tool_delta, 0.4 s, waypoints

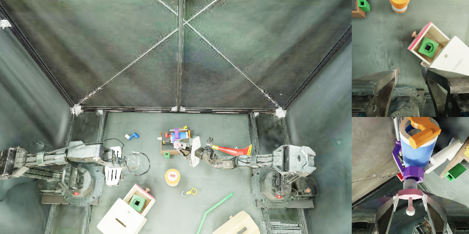R 17 1081 397, -74 42 52, 3 80 -60, 36. L -213 997 237, 23 97 -10, 5 -11 -99, 34. Camera 1245, 1 89 45, 100 -1 0

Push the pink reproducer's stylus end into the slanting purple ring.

R502502501500500500464 L500500500
